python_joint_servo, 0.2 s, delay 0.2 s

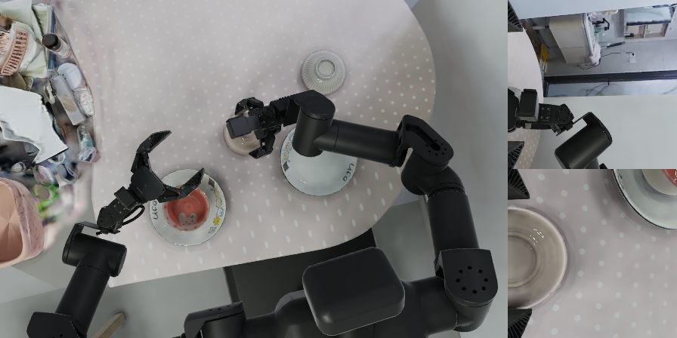R joints -58 -14 75 -83 -10 49 53, 436 118 33, -7 45 -89, 99 13 -1, 108. L joints 1 91 -39 -109 68 -41 -32, 406 232 288, 50 -87 -2, -87 -50 -4, 108. Camera 280 118 1540, 4 -1 -100, -21 -98 0
right.servo_j([-1.006, -0.237, 1.309, -1.454, -0.175, 0.857, 0.926])
right.gripper.move(0.108)
left.servo_j([0.014, 1.580, -0.684, -1.906, 1.193, -0.720, -0.562])
left.gripper.move(0.108)

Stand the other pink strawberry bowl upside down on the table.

right.servo_j([-1.040, -0.266, 1.291, -1.553, -0.194, 0.928, 0.950])
right.gripper.move(0.104)
